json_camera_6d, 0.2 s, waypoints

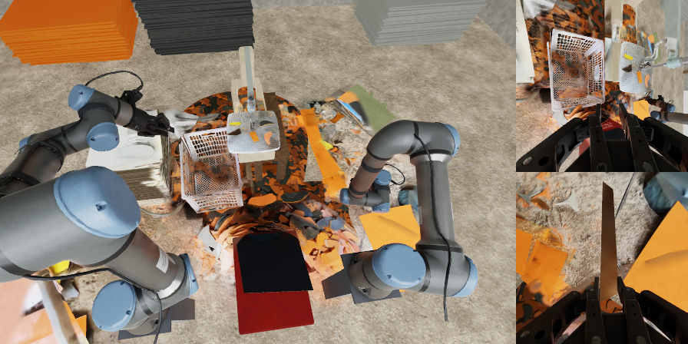R 630 127 1428, 18 34 92, 71 60 -36, 30. L -343 -154 947, 49 17 86, 84 -37 -40, 31. Camera 934, 0 -50 -86
{"right": {"position": [0.630, 0.127, 1.428], "rotation": [0.678, -0.724, 0.131, 0.713, 0.603, -0.357], "gripper": 0.030}, "left": {"position": [-0.343, -0.154, 0.947], "rotation": [-0.251, -0.914, 0.318, 0.837, -0.370, -0.403], "gripper": 0.031}}

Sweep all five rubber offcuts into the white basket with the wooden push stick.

{"right": {"position": [0.449, -0.038, 1.363], "rotation": [0.475, -0.850, 0.227, 0.871, 0.419, -0.256], "gripper": 0.000}, "left": {"position": [-0.343, -0.154, 0.947], "rotation": [-0.248, -0.916, 0.316, 0.839, -0.365, -0.403], "gripper": 0.031}}
